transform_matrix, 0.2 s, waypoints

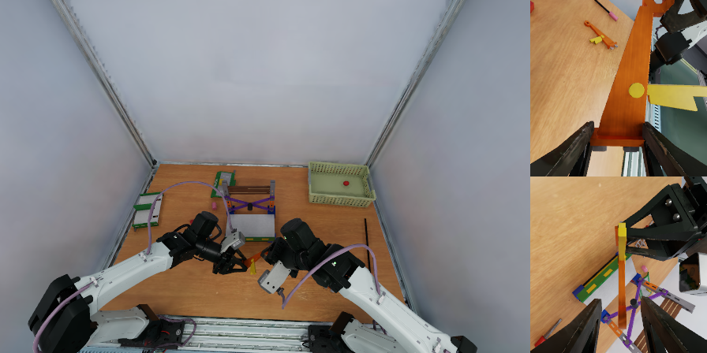R 179 -67 238, 27 61 -75, 30 69 66, 34. L 175 13 170, -16 -85 -51, -83 -16 53, 40. Camera -51 -64 895, 63 2 -77, 3 -100 0
right matrix: -0.916 0.299 0.267 0.179 0.401 0.688 0.605 -0.067 -0.002 0.662 -0.750 0.238; gripper: 0.034
left matrix: 0.527 -0.834 -0.161 0.175 -0.509 -0.158 -0.846 0.013 0.680 0.528 -0.508 0.170; gripper: 0.040

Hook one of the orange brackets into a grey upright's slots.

left matrix: 0.522 -0.836 -0.169 0.175 -0.506 -0.144 -0.851 0.013 0.687 0.529 -0.498 0.170; gripper: 0.000
